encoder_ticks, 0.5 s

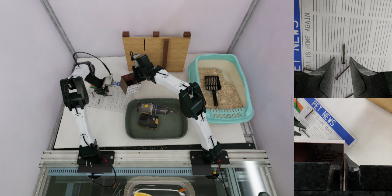R joints 39 133 115 -23 -6 14, 459 102 122, 52 56 -64, 55 -80 -25, 3. L joints 8 134 106 -75 36 109, 415 295 30, -8 -61 -79, -99 12 1, 29. Camera -177 -3 949, 51 3 -86, 0 -100 -3
2492,3558,3360,1787,1976,2210,3,2143,3575,3256,1196,2455,3289,29

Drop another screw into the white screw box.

2492,3558,3360,1787,1976,2210,0,2142,3583,3228,1230,2454,3294,28
